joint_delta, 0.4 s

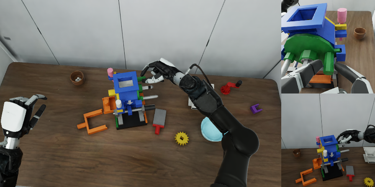R joints -71 -36 62 23 46 26 15, 566 -26 200, -33 80 -50, 94 31 -12, 20, tips -1 136 179, -6 174 176, -16 123 108, -30 128 112, -51 130 118. L joints 4 40 13 -27 35 -3 2, 407 321 248, 66 -46 -59, 54 -26 80, 21, tips 45 142 167, 43 180 163, 39 129 100, 54 131 101, 76 130 103. Camera 102 -56 1005, 44 4 -90, 8 -100 0

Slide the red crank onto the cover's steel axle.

R452473543533544479512506t500500500i500500500m500500500 L500500500500500500500504t500500500i500500500
